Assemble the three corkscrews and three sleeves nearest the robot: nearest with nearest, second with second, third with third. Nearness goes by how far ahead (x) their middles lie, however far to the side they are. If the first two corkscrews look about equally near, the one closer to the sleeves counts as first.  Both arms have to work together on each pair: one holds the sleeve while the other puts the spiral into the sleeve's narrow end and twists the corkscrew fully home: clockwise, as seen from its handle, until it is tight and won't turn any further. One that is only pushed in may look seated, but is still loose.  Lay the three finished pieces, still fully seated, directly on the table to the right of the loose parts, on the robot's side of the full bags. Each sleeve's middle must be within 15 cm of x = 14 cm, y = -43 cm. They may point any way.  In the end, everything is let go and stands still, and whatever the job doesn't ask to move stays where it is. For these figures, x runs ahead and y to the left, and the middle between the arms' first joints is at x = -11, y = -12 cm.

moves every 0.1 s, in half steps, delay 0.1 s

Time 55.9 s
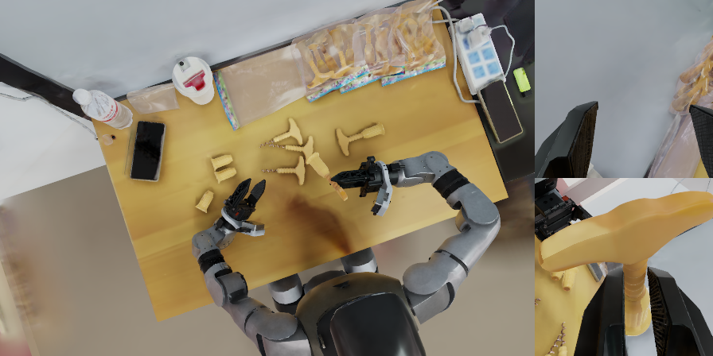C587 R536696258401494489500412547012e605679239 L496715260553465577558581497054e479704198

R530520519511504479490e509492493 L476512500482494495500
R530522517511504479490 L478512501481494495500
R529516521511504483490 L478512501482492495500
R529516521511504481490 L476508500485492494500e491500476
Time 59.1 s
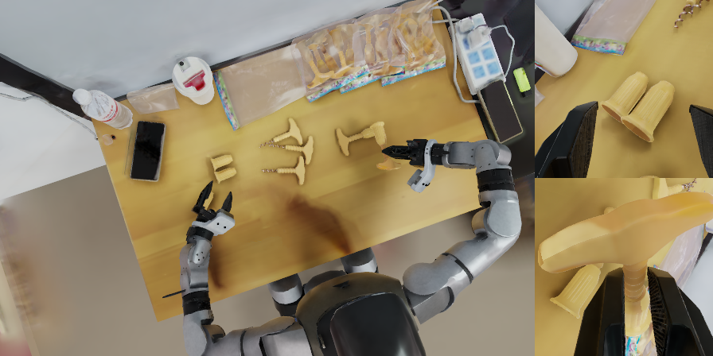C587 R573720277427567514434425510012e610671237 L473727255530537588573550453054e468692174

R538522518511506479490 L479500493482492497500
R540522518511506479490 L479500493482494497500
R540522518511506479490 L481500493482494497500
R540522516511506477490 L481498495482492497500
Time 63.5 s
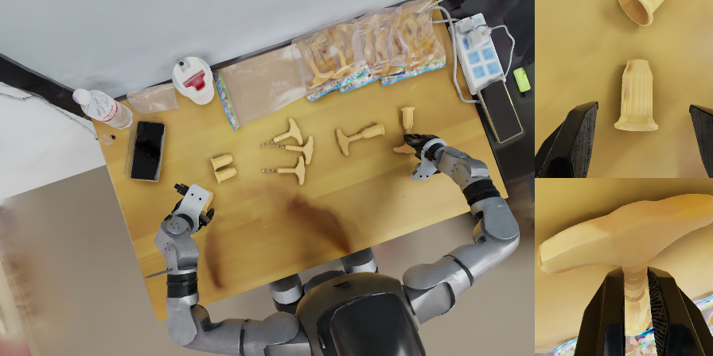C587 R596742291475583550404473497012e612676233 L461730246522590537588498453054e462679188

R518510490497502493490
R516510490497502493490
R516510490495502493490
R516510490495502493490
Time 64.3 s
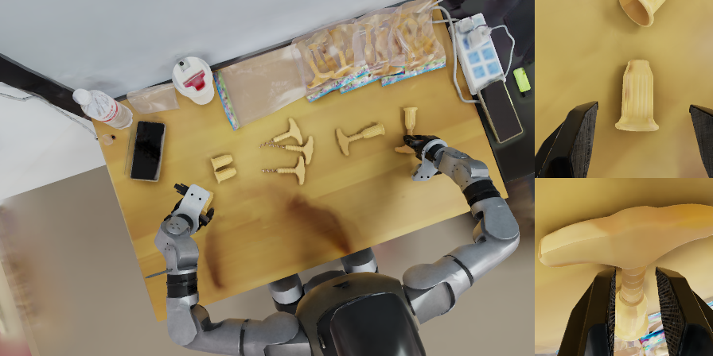C587 R597743290477584549403475498023e612676232 L461730246522590537588498453054e462679188

R511506496
R509506495
R509470495498502498505
R509434495498502498505
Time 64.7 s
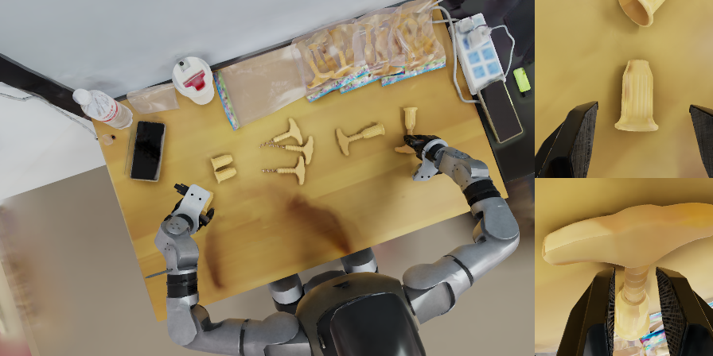C587 R600743290480585548402478498025e612675233 L461730246522590537588498453054e462679188

R474434514491510509519
R437450541487518520517
R427470544478524523509
R438476535475528521500
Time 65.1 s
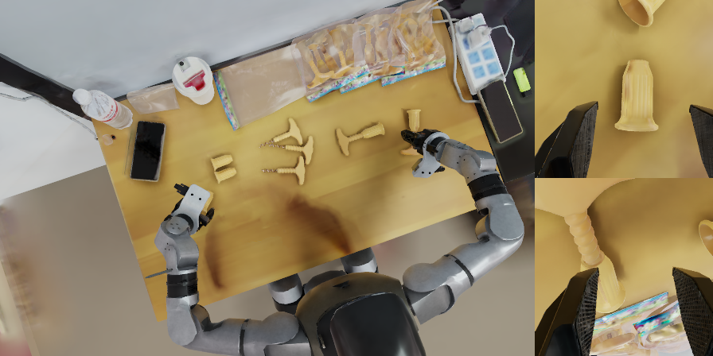C587 R592735293479589542404473508043e609673236 L461730246522590537588498453054e462679188

R433478526474528522500
R430478522474530522500
R425478515474530522500
R421476513476530523500
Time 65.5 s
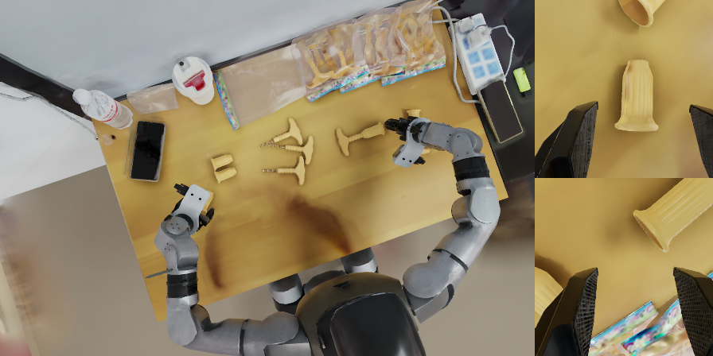C587 R582733296477592530409468527043e602676243 L461730246522590537588498453054e462679188

R418476506478530525500
R416476506480530525500
R411474501480528525500
R410476497480528525500
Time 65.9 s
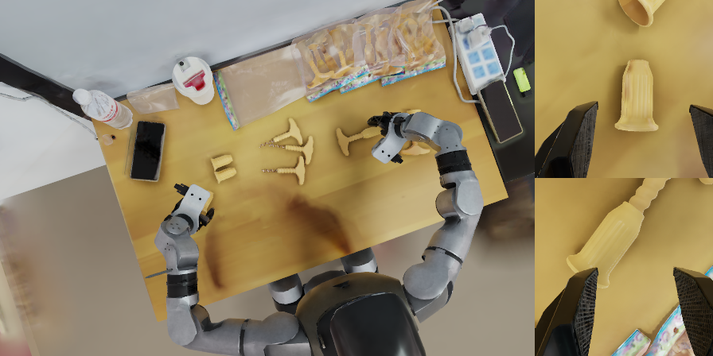C587 R570733295472594519419466547043e596679247 L461730246522590537588498453054e462679188

R410474493480528525500
R411478487478528525500
R412480481478528525500e482528499
R414482479478528525500e480530497
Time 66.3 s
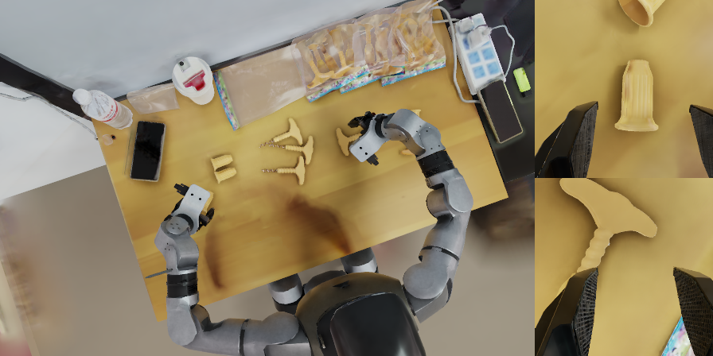C587 R554733290464593509433468567043e593683247 L461730246522590537588498453054e462679188

R416478479480528525500
R418476480480530523500
R419480472478530525500
R422482470478530525500
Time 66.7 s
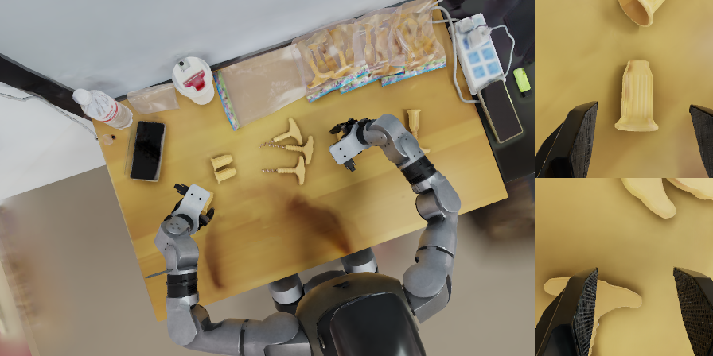C587 R541733284455589502450472582043e590689246 L461730246522590537588498453054e462679188

R424482466476530525500
R426482467476530525500
R434484468478528523500
R444484471481526521500
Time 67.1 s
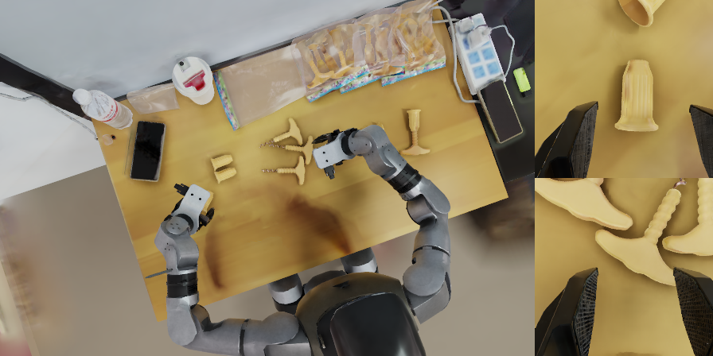C587 R531734278446584497466481592043e587693244 L461730246522590537588498453054e462679188

R453484477483522520500
R459484480485520520500
R466484485487518516500
R470482485490516515500
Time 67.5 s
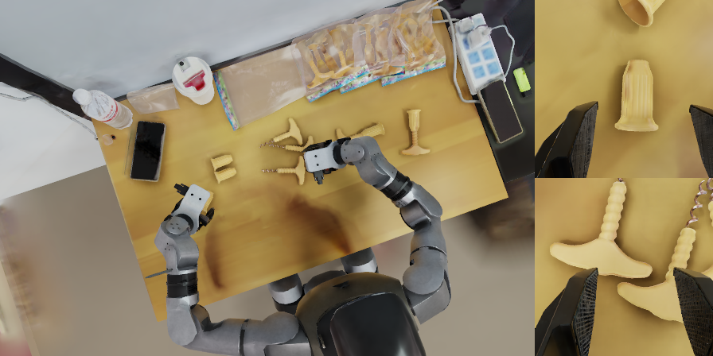C587 R524735271437577494481492598043e585698241 L461730246522590537588498453054e462679188

R473482490492514513500
R477484491494512513500
R479484493494510513500
R481484493496508512500
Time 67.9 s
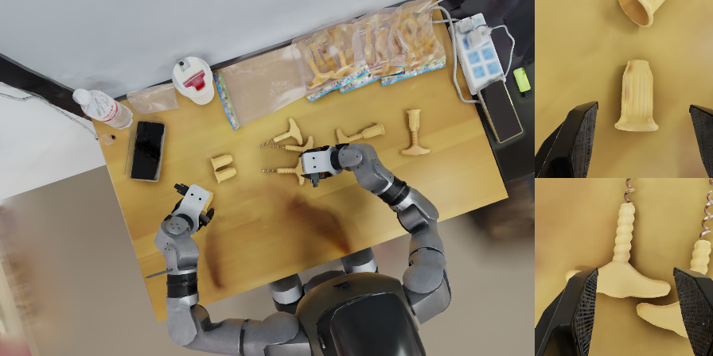C587 R522735269433574494489497599043e585700239 L461730246522590537588498453054e462679188

R484482500499506508500
R484482498499506508500
R484484496497506510500
R483486493494508511500
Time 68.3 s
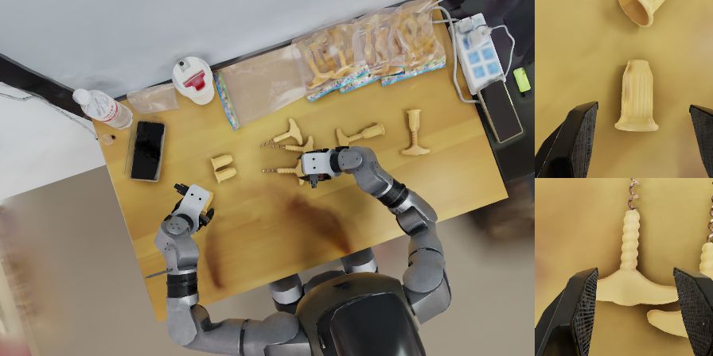C587 R521735267431572494493501600043e584701238 L461730246522590537588498453054e462679188

R483486493494510511500
R484484498499506510500
R488482502501502508500
R489482504503500507500
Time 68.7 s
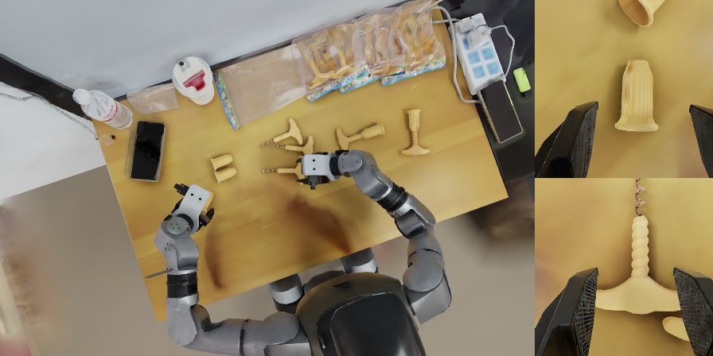C587 R520735266429570495497505600043e584703236 L461730246522590537588498453054e462679188

R490484502
R490484502
R490484502
R491486503
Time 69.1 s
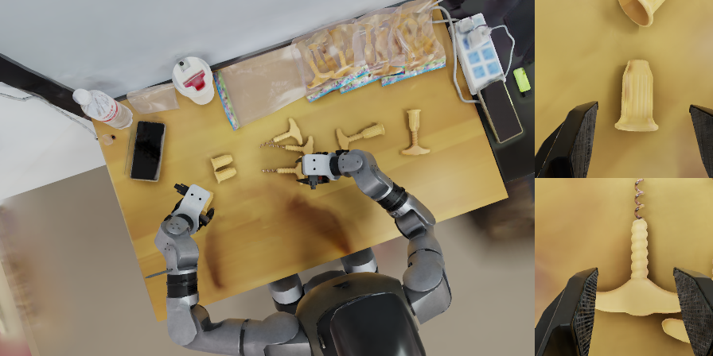C587 R520735266427569495497505600043e584703236 L461730246522590537588498453054e462679188

R493492503
R498494502
hold
hold
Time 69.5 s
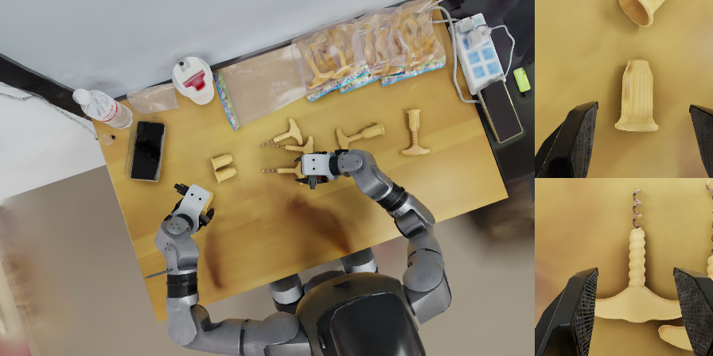C587 R519733266427568495497504600043e584703236 L461730246522590537588498453054e462679188

hold
hold
R491510503500500498489 L501510504502500498488
R486520502503502496489 L503520507507502495488
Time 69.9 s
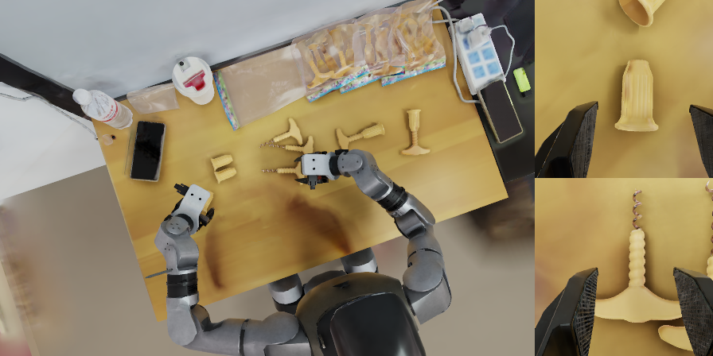C587 R519733267427568496497504600039e583703236 L461731246522590537588498452049e463680188

R480528501503502496493 L502526510509502495493
R484526500 L502520512511502496500
R486528502 L502520512510502498500
R485530504503500494500 L501524510511502496500
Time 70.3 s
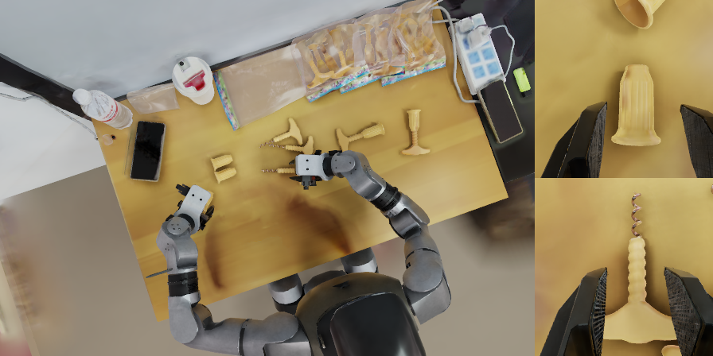C587 R515737267427568496499504600032e581704236 L462735247525588540588497452043e463682188

R484532502503500494500 L502528512513504496500
R490522501 L499518510509502497500
R494524499 L499518508
R492526501 L499524506
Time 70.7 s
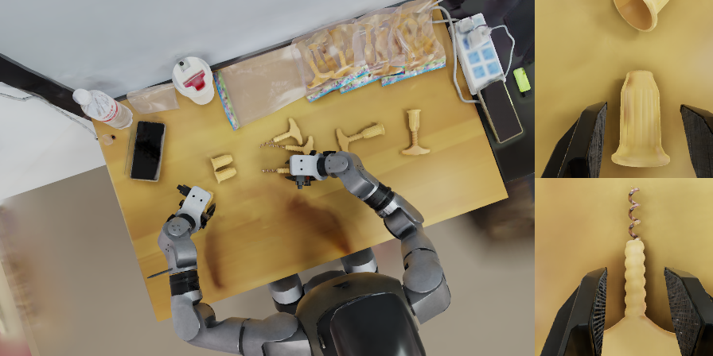C587 R513741267428569497499503600032e578704236 L462739248528585544587497451043e464685188

R492524499 L501522504
R496518499 L500518500
R498510498 L500510500
R501508496 L502508500
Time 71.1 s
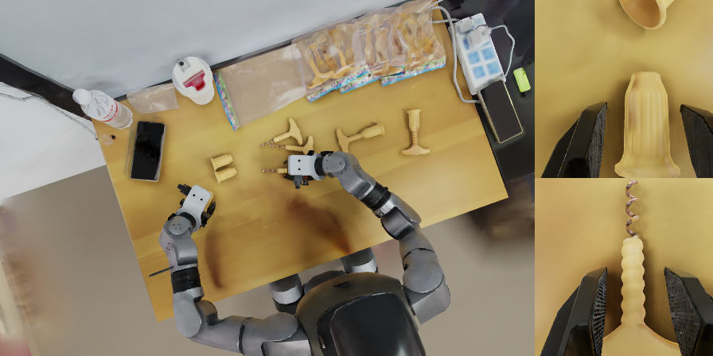C587 R512743267428569498499503600032e577704236 L462741249528585545587497451043e465687188

R501508496 L502506498
R501508496 L502504500
R501508496 L502504500
R501508496
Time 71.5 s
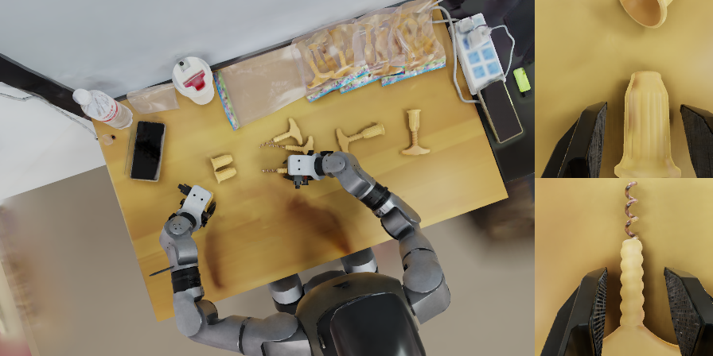C587 R512743267428569498499502600032e577704236 L462742249528585545587497451043e465687188

R503508496500500498468 L502502500500502502460
R503506496500500498468 L500500500500502500460
R506506501500502498483 L502498500502500500473
R506506501500502498489 L502498500502500500476
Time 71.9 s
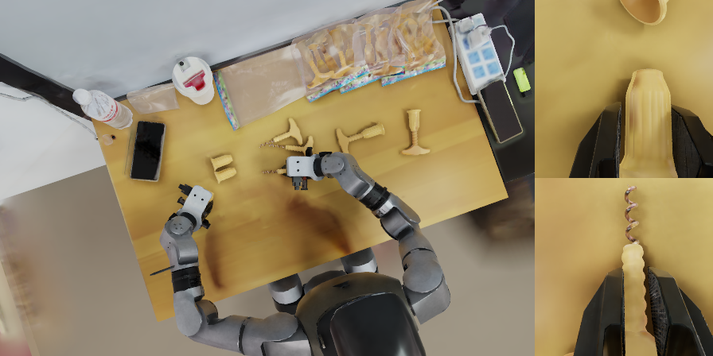C587 R511743267427569497498502600012e577704236 L462742249528585545587498450025e465687189

R506506501500502498489 L502498500500500500476
R506506501500502498489 L498500500500500500476
R506468501 L498462500
R506430501 L498424500
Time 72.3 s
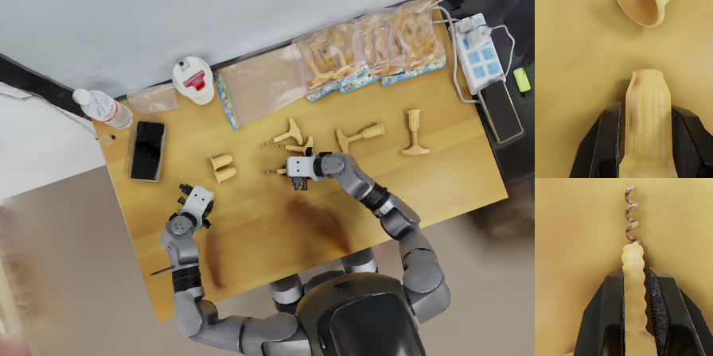C587 R512743267429570498499501600012e577704236 L462741248527585545587499450025e465686188

R502416500512500504490 L522418513510512503490
R496422501527496510490 L543436525519526507490
R499436504533496511490 L552450532527534510490
R503442509533498509490 L547450535530536515490
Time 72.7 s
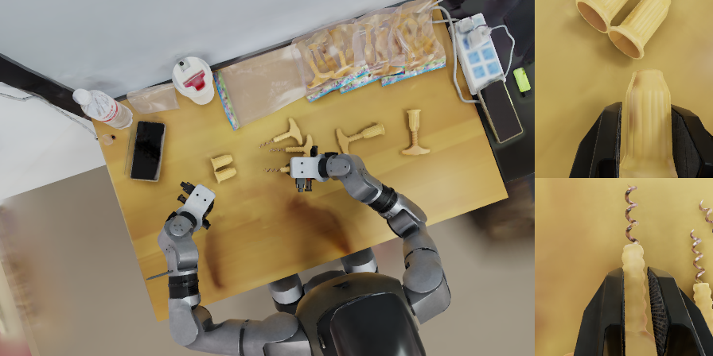C587 R514733267428570504499493600012e580703237 L466730251529583547582505442025e463682187

R503444509531498509490 L549454538530536517490
R503446509531498509490 L547454539530538517490
R505448509531498509490 L549454540530538517490
R505448509531498509490 L553460536528538516490
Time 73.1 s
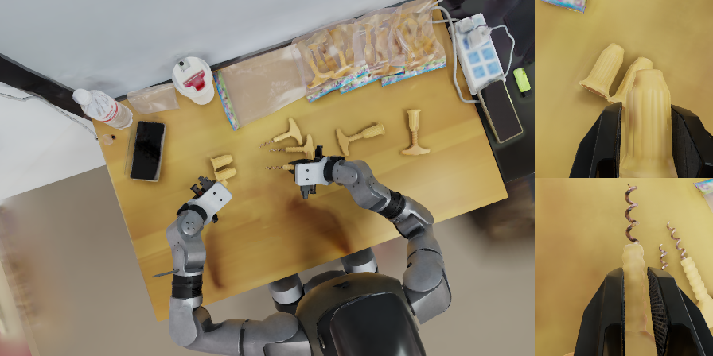C587 R515724269426565517499473596012e584703236 L475721258534576556564525427025e463682188

R505448509531498507490 L556462533528538516490e505516519
R503448509531498507490 L554462532528538516490e507516521
R501450508531498507490 L550458534530538517490
R499454506529498508490 L544458531530536519490
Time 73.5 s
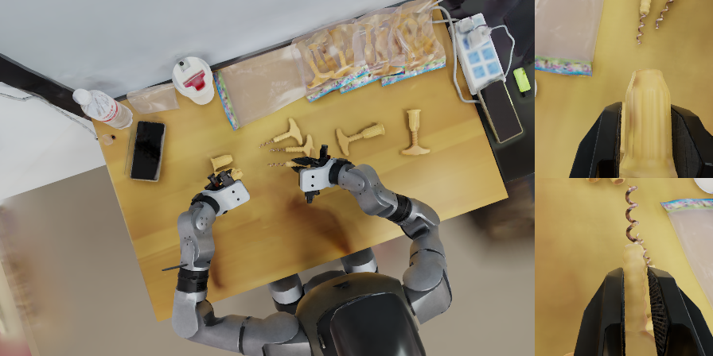C587 R516718270425560527499458591012e587702236 L483716264540570559546540421025e464683191

R495460503527498508490 L539470522528538516490
R494466501523498506490 L530480515528538516490
R494474501518498505490 L523484509528538516490
R496478501514498504490 L519486507528538516490
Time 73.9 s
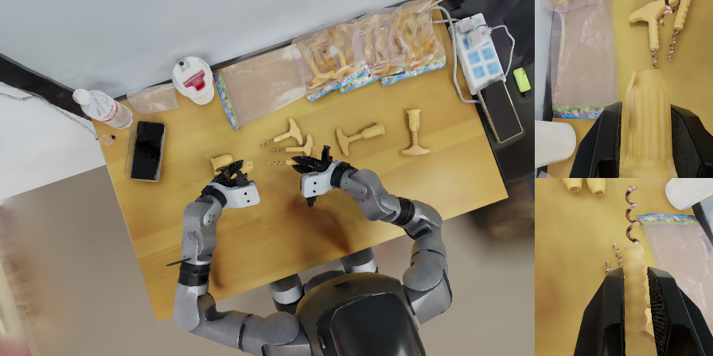C587 R515712271423553535500446584012e588702235 L489710268547563561521559422025e465684194

R495478503514498504490 L516488504528538516490
R494480501514498504490 L516490504528538516490
R496484499510498503490 L512492502519524511490
R496486499506498503490 L508496501510512503490
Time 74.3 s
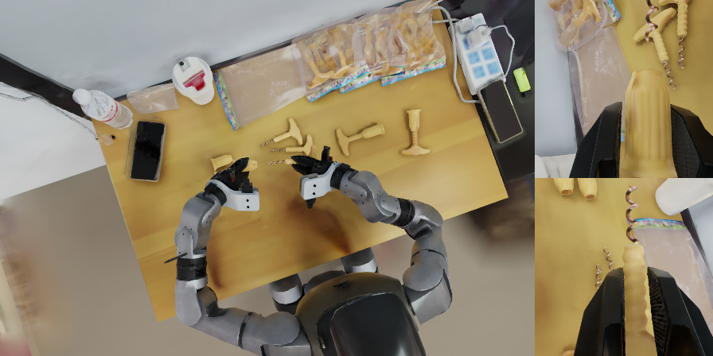C587 R515711271422551537500442581012e588702235 L491709269554559560501570429025e465685196

R498490500 L504496501
R498490500
R498490500 L504496501
R498490500 L504496501
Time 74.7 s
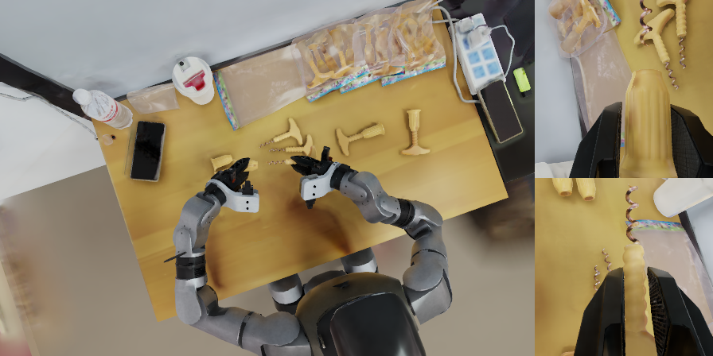C587 R515710271422550537500441581012e588702235 L491709269555559560498572431025e465685196

R498492502 L504496503
R500494502 L504498501
R500496502
hold
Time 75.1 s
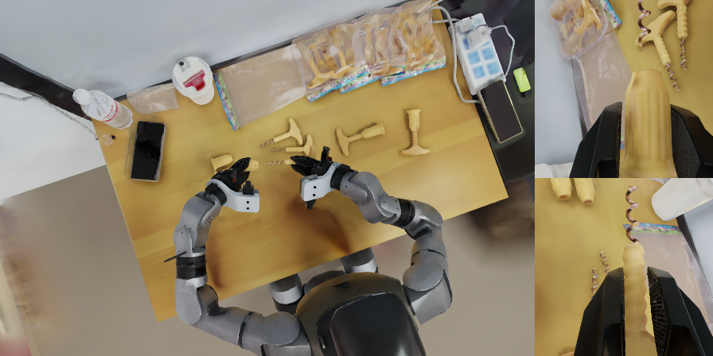C587 R514710271421549537500440580012e588702235 L491708269555558560498572431025e465685196

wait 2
R500498498
R501498496
R497498495
R492500497
R490500497
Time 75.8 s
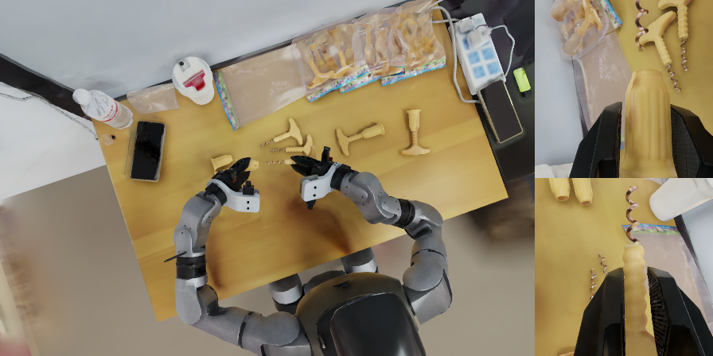C587 R514709271421549538501440580012e588702236 L492708269555558560498572431025e465685196

R490502497
R492504499
R492506499
R490504499
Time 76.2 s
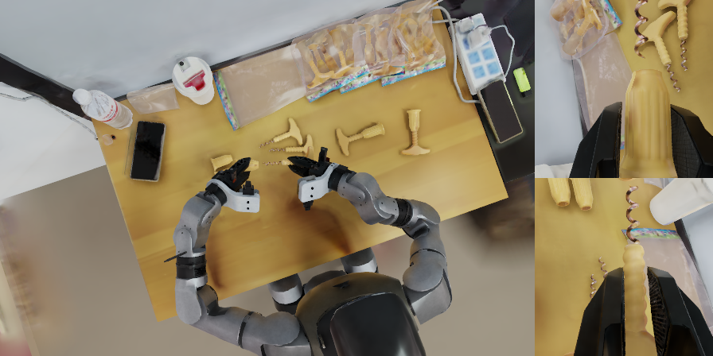C587 R513708271421549537500440580012e586702236 L492708269555558560498572431025e465685196

R490504499
R490504499
R492504499
R492504499
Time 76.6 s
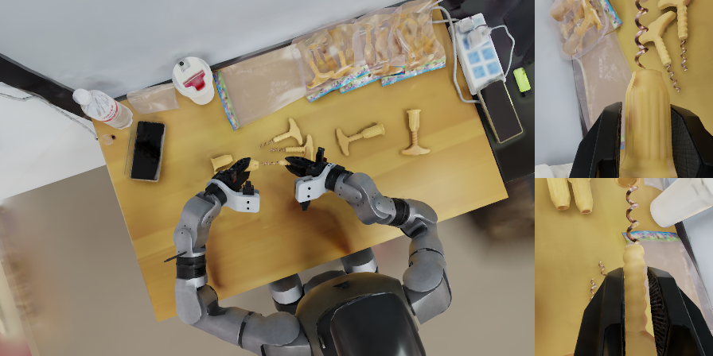C587 R511708270421549537500440580012e585702237 L492708269555558560498572431025e465685196

R492504499
R490504499
R490502499
R490502499
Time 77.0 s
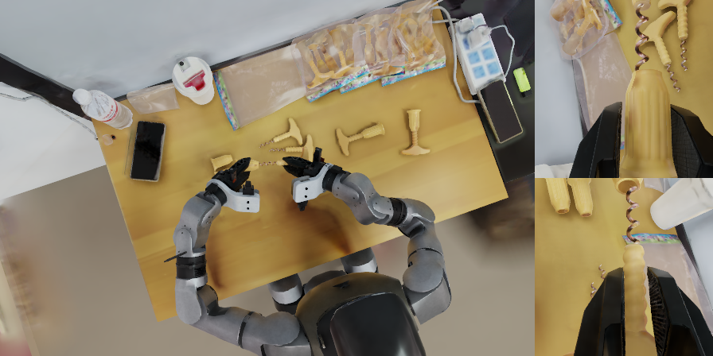C587 R510708270421549537500440580012e584702237 L492708269555558560498572431025e465685196

R490502499
R492502499
R492502499 L502500500
R492502499 L506500501
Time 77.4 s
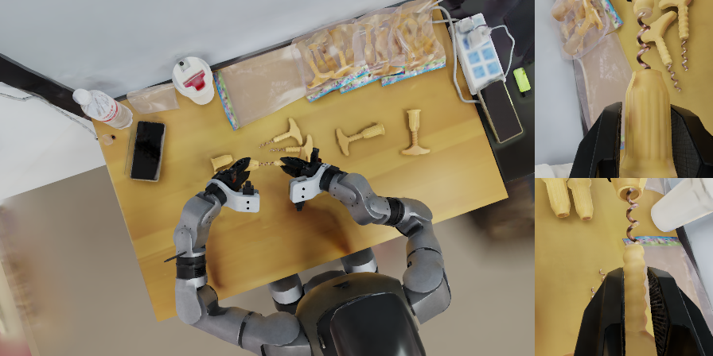C587 R508708270421549537500440580012e582702238 L492708269555558560498573431025e465685196

R490502499 L508500501
R490504499 L510502501
R490504499 L510502501
R492504499 L510504501
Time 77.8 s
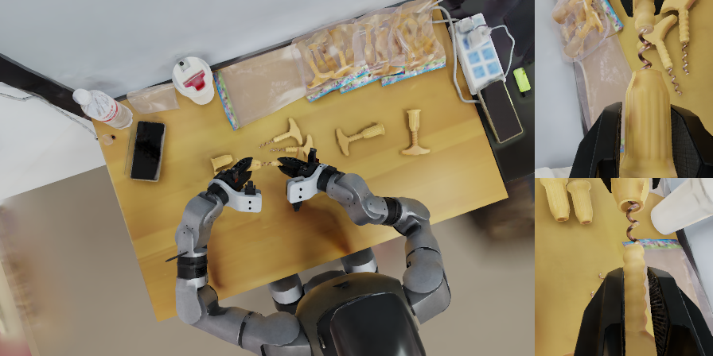C587 R507708270421549537500440580012e581702238 L493708269555558560498573431025e465685196

R490502499 L508506501
R490502499 L508506501
R492502499 L506506501
R492504499 L506506501
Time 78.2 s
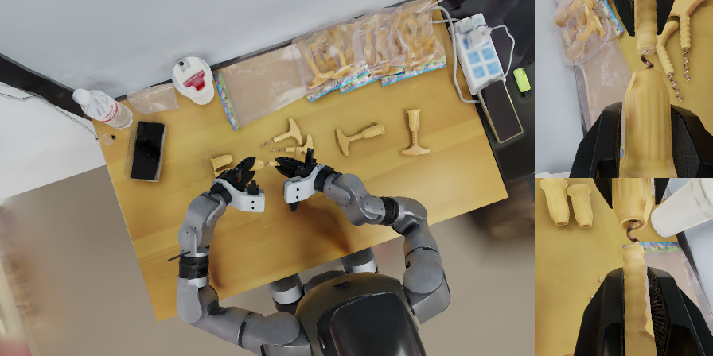C587 R505708270421549537500440580012e579702239 L495708269556557560499573431025e466685196

R490502499 L508506501
R490502499 L508506501
R490502499 L508506501
R490504499 L506506501
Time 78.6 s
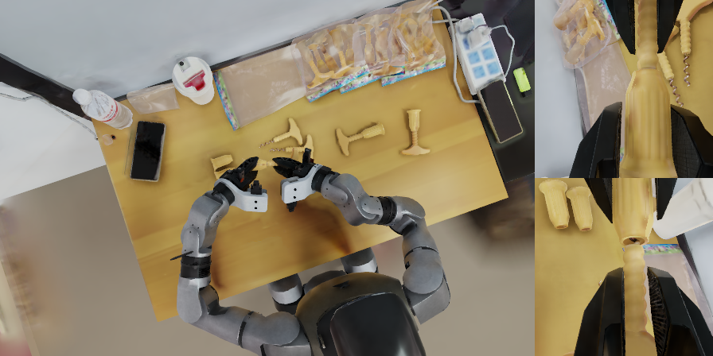C587 R504708270421549537500440580012e578702239 L496708269556557560499573431025e466685196

R490504499 L508506501
R490504499 L510506501
R494504499 L508504501
R494502499 L510504499
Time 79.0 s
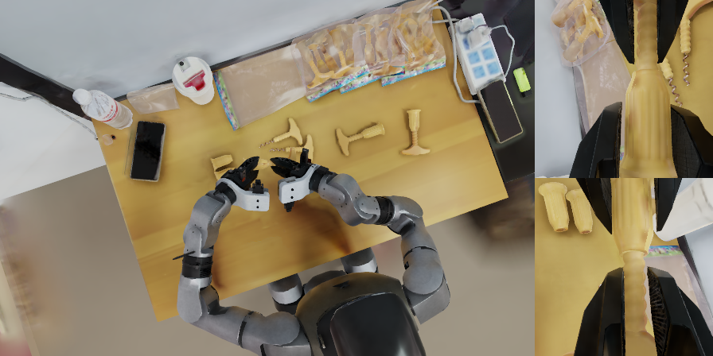C587 R503708270422550538500440580012e577701239 L496708269554558560500572431025e466686196

R494500499 L510502499
R494500497490498501490 L510500499514504502490
R494502497478498501490 L512500500524506504490
R495500495468496499490 L512496498534508505490
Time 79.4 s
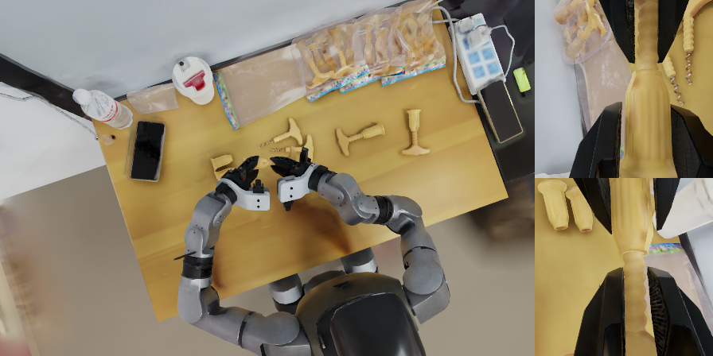C587 R503709270422551536500443582012e576701240 L496709270554556563501574433025e466686196

R492496497466496499490 L510492499536510505490
R495496495466496499490 L510492498535510507490
R495498495465496501490 L512492498536510505490
R497500495465496501490 L512494498536508505490
